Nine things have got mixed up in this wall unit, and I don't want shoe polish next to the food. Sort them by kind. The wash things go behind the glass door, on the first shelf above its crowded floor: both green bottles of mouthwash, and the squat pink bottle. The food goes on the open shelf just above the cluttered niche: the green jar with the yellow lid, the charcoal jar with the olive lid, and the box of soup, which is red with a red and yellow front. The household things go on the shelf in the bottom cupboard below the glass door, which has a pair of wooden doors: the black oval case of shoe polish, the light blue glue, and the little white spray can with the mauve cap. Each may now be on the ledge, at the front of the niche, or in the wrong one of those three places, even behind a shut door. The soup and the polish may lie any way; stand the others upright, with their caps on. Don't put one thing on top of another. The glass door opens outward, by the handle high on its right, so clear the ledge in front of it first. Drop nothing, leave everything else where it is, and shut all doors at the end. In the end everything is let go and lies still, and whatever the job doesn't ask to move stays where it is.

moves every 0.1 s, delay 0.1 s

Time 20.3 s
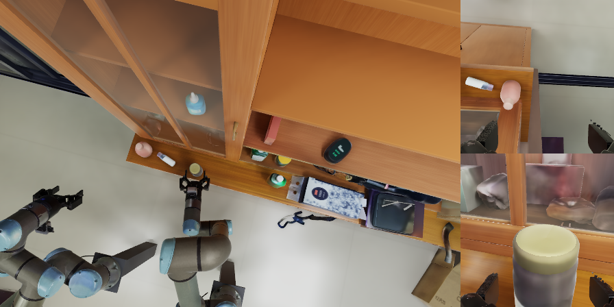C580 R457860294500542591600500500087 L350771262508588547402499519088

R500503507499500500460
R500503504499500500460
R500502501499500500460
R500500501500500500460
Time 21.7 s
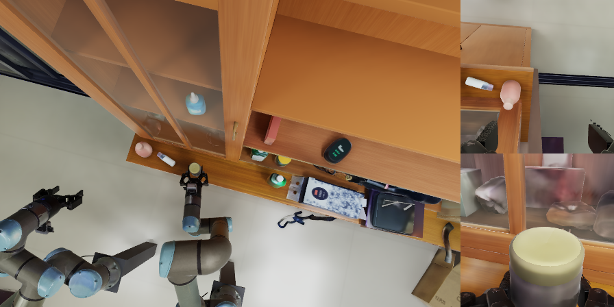C580 R457855295500543590600500500059 L350771262508588547402499519088

R500482485
R504480483
R508477485
R519469488500501500490
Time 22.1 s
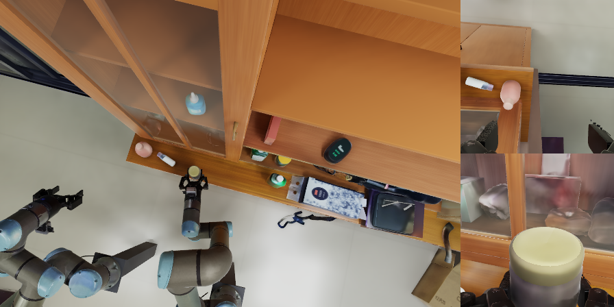C580 R458848290500543590600500500059 L350771262508588547402499519088

R526463489499502500490
R539452492499503500490
R546446493499503500490
R552441495499504500490
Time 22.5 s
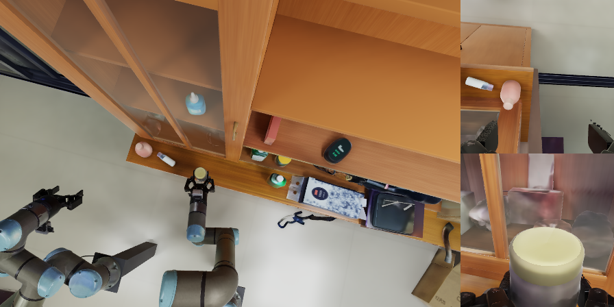C580 R471832287503544590600500497059 L350771262508588547402499519088

R552441495499504500490
R553442497499504501490
R554442498500504500490
R554442499500504500490
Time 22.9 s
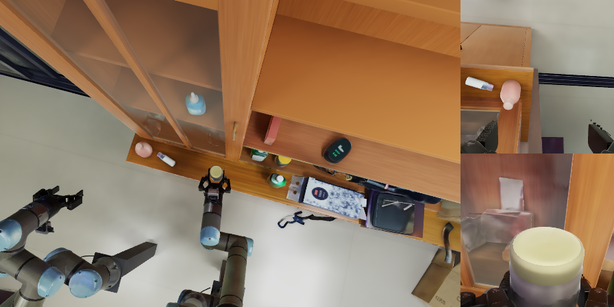C580 R490812286507546589600500492059 L350771262508588547402499519088

R554442498499504500490
R555442499499504500490
R555443500500504500490
R556444501500504500490
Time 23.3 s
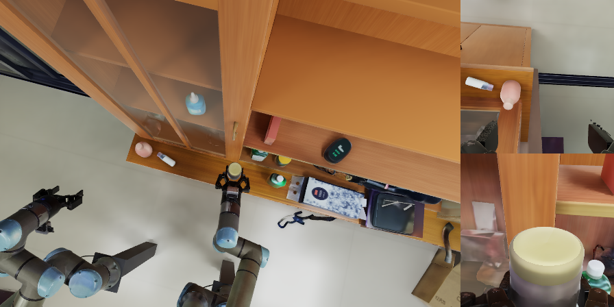C580 R510791286512547588599500486059 L350771262508588547402499519088

R556446502500504500490
R559446504500504500490
R559449506501504500490
R561454511501504500490
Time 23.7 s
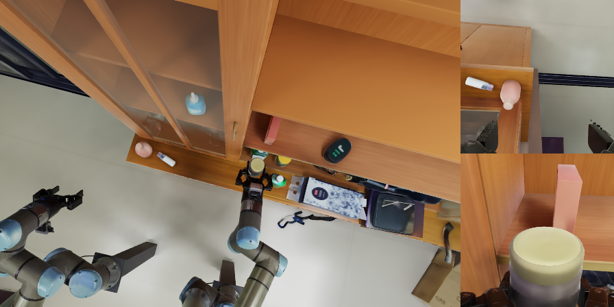C580 R529774287516547587598500482059 L350771262508588547402499519088

R561460515501504499490
R562470523502504499490
R561477528503504499490
R551488530503503500490
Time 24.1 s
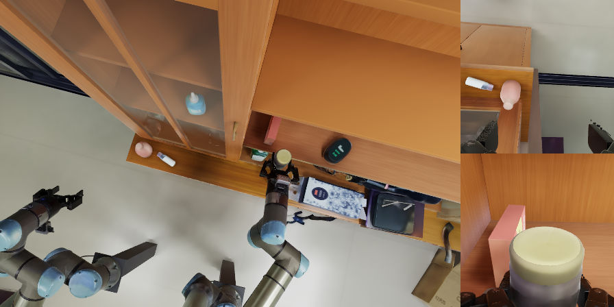C580 R554759295521544587597500476059 L350771262508588547402499519088

R541494528
R525501525501501500490
R518504524
R509506520
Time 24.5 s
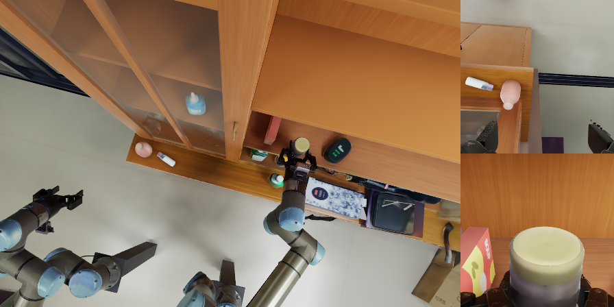C580 R565758304523543588597500475059 L350771262508588547402499519088

R507506518
R503507513
R503509511
R501510506
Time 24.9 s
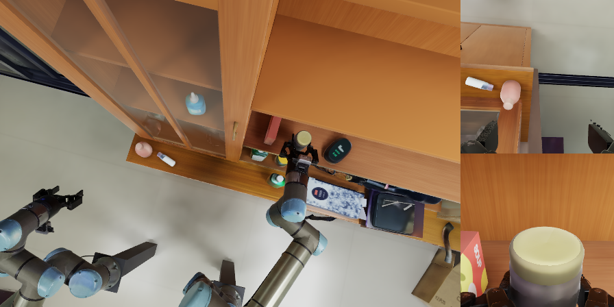C580 R568761310523543587597500475059 L350771262508588547402499519088

R501509504
R500506501
R500504500
hold
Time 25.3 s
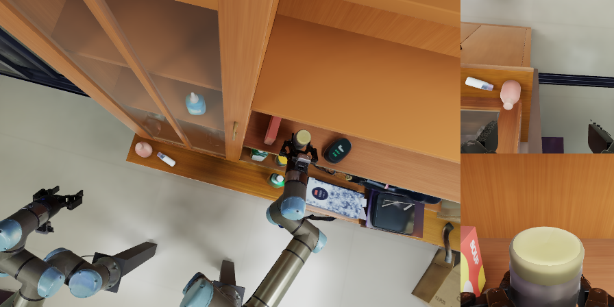C580 R568763311523543588597500475059 L350771262508588547402499519088

hold
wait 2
R500505500
R500510500
R500513500
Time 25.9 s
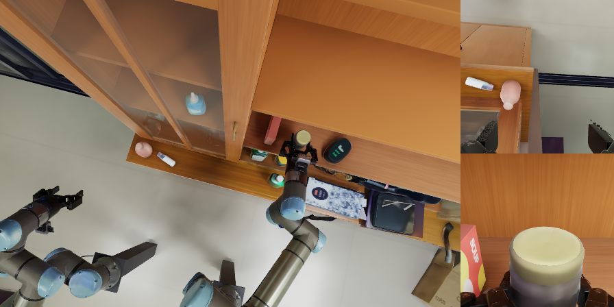C580 R568765311523542588597500475059 L350771262508588547402499519088

R500512500
R500509501
R500508501
R500505501
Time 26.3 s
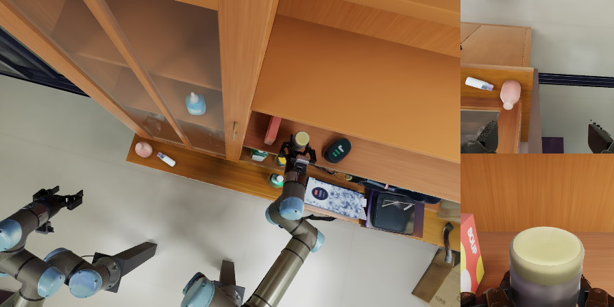C580 R568768311523542588597500474059 L350771262508588547402499519088

R500503500
hold
hold
R500501500500500500523
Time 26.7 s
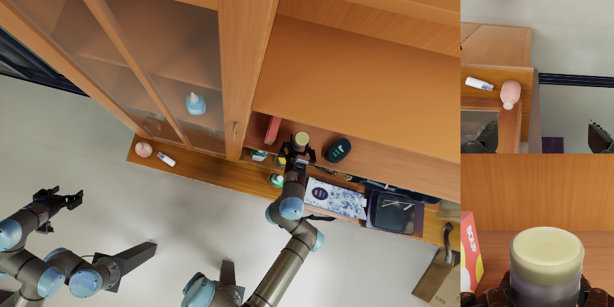C580 R568769311523542588597500474059 L350771262508588547402499519088

R500501499500500500523
R500501499500500500523
R500500499500500500515
R497498489
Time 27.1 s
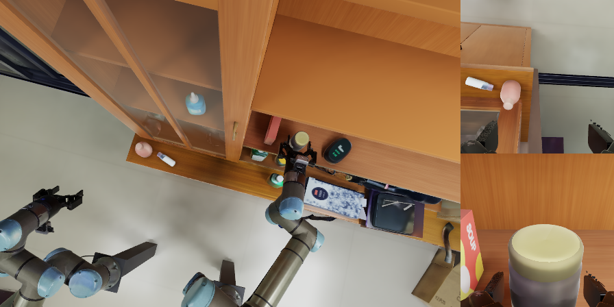C580 R568769311523542588597500474080 L350771262508588547402499519088

R494496478
R491493468
R490490466
R490488465
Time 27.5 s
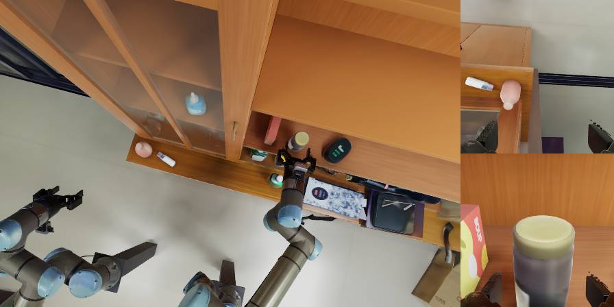C580 R566768303523543588597500474082 L350771262508588547402499519088

R490485466
R494489479
R497495491
hold
